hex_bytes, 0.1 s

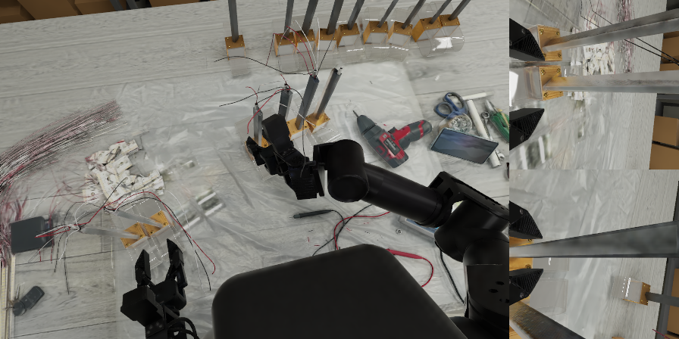R 9 728 304, -37 67 64, 87 0 50, 36. L -242 709 -3, -35 54 77, 91 0 41, 58. Camera 838, 0 96 28, 100 0 0

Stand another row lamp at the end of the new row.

800800800800800800A4E81C7FE81180280E7FD72F
